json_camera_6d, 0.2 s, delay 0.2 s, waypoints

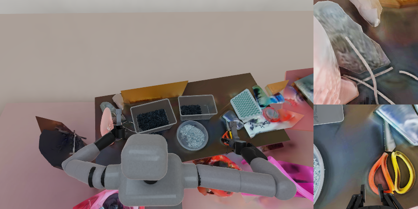R 500 253 1254, 4 3 100, 100 6 -5, 26. L -288 201 1343, -19 14 97, 98 -4 20, 16. Camera 1284, 0 -50 -87
{"right": {"position": [0.500, 0.253, 1.254], "rotation": [0.061, -0.998, 0.031, 0.997, 0.060, -0.045], "gripper": 0.026}, "left": {"position": [-0.288, 0.201, 1.343], "rotation": [-0.063, -0.990, 0.125, 0.979, -0.038, 0.199], "gripper": 0.016}}

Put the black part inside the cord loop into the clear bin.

{"right": {"position": [0.500, 0.254, 1.254], "rotation": [0.063, -0.998, 0.032, 0.997, 0.061, -0.045], "gripper": 0.026}, "left": {"position": [-0.289, 0.204, 1.351], "rotation": [-0.062, -0.990, 0.126, 0.980, -0.036, 0.197], "gripper": 0.000}}
